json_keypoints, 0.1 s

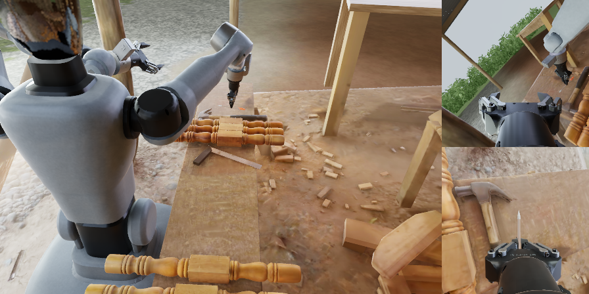R 714 -360 50, 29 6 -95, 94 -22 27, 8. L 517 -73 367, 91 -36 -22, -41 -62 -67, 90. Camera -623 -392 781, 80 5 -59, 6 -100 0
{"right": {"points": [678.4, -367.2, 164.5, 700.6, -356.5, 46.2, 726.4, -362.6, 53.7]}, "left": {"points": [408.7, -28.9, 392.8, 494.8, -106.8, 330.1, 539.9, -38.6, 403.4]}}

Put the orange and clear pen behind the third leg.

{"right": {"points": [680.2, -364.2, 149.8, 706.0, -353.9, 32.6, 724.7, -358.2, 38.0]}, "left": {"points": [408.9, -25.8, 383.2, 493.8, -101.9, 316.6, 540.5, -34.3, 390.0]}}
